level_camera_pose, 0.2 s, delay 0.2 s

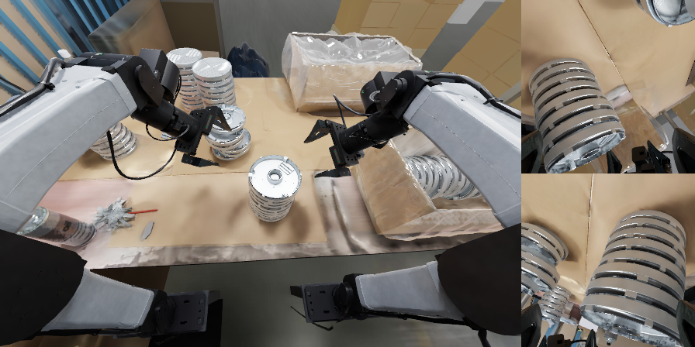R 155 356 282, -56 82 15, 23 33 -92, 98. L -96 339 301, 59 79 20, 28 -43 86, 97. Camera 548, 2 84 54, 100 -3 0
R539589321444582515523533408098 L476585325559579520528457586097

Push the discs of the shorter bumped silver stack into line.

R531589334429567521552570450098 L470584332568564536544425549098
